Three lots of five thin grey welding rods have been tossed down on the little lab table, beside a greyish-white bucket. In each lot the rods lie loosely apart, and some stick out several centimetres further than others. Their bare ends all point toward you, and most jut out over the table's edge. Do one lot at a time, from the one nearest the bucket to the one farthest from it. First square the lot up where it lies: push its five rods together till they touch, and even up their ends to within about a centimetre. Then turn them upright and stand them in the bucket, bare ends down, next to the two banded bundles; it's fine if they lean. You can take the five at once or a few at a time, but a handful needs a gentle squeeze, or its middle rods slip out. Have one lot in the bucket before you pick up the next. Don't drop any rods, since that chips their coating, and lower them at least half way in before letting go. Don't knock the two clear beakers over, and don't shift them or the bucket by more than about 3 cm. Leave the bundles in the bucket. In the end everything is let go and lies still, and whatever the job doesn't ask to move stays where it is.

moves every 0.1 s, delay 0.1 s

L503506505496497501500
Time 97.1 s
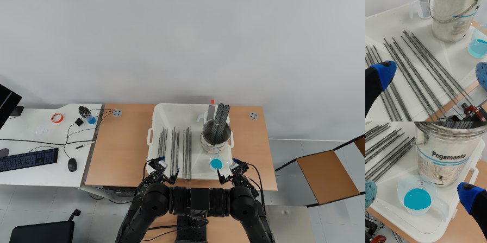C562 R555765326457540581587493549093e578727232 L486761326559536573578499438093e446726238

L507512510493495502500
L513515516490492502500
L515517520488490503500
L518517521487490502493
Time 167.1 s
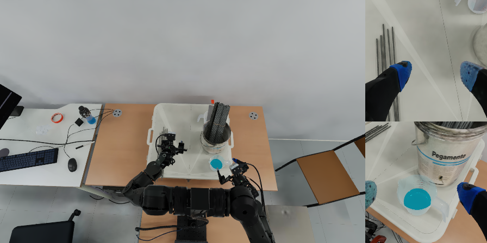C562 R555765326457540581587493549093e578727232 L488773361522566572597490480057e442736282

L465520492487496505506
L465521492487496505500e496497497
L468523493487496504505e500500499
L471526494487495504505
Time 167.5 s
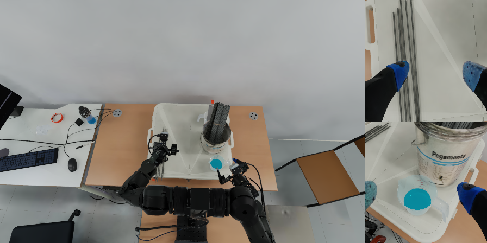C562 R555765326457540581587493549093e578727232 L476781359514579559599493486064e440734282

L475528493487496504500
L482528496488497503500
L490529498489497503500
L495527498491497502500
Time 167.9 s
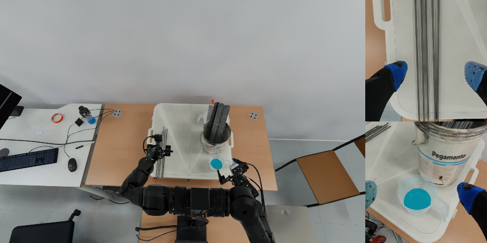C562 R555765326457540581587493549093e578727232 L465792356506589545600497492067e440734284

L496522499493498502500
L496516499495499502500
L499512500496499501500
L500511501497500500500
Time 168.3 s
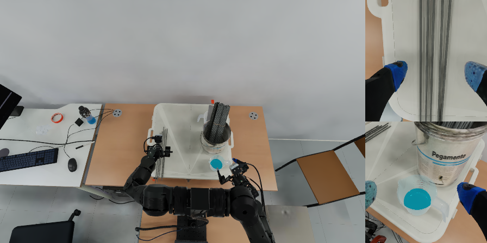C562 R555765326457540581587493549093e578727232 L464800355502593537600499496067e444736287

L500510501497500501500
L500509500
L502508501498499501500
L501508500
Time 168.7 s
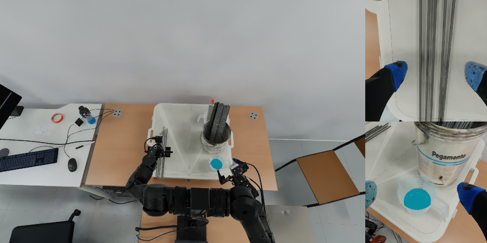C562 R555765326457540581587493549093e578727232 L464804355501594533600500496067e446737289

L501507501498500500500
L500505501
L500502501
hold
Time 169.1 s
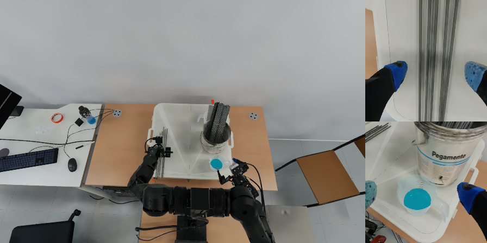C562 R555765326457540581587493549093e578727232 L464806355501595531600500497067e448737290

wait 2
L501506501
L501511500
L501512500
L500508500
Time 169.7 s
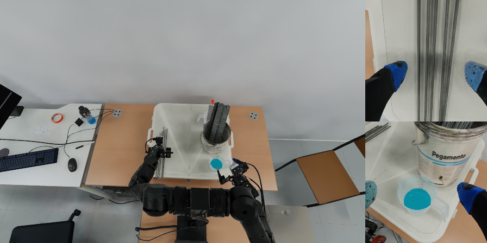C562 R555765326457540581587493549093e578727232 L464809355501595531600500497067e449738291

L500506501
L500506501
L501506500
L500506500
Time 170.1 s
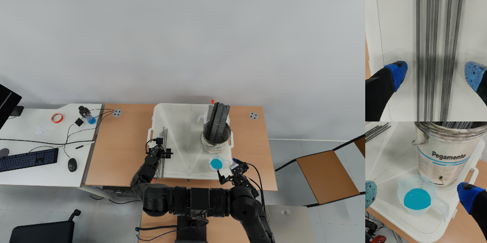C562 R555765326457540581587493549093e578727232 L464812355501595531600500497067e450739292

L500506501
L500504501499500501494
L500503499499500501494
L501502498499500500488
